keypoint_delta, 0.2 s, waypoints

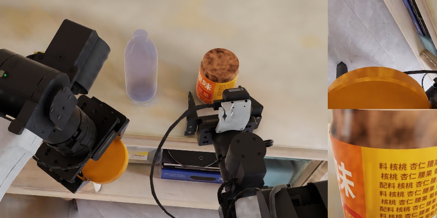R 127 716 459, -17 4 99, 99 0 17, 97. L -75 586 269, 23 96 14, 57 -25 78, 73. Camera 751, 3 86 51, 100 -4 0

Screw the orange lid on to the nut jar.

R501497524496496499505495501 L500500500496502495504498505
